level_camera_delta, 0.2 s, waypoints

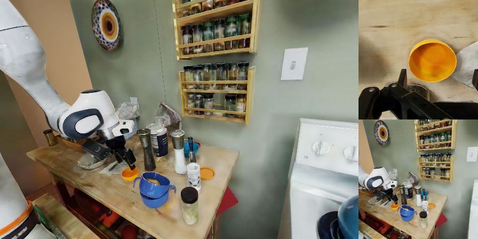R -260 397 570, 10 99 14, -79 0 61, 87. Camera 460, -3 34 94, 100 8 0

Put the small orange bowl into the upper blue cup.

R506499504500500499500
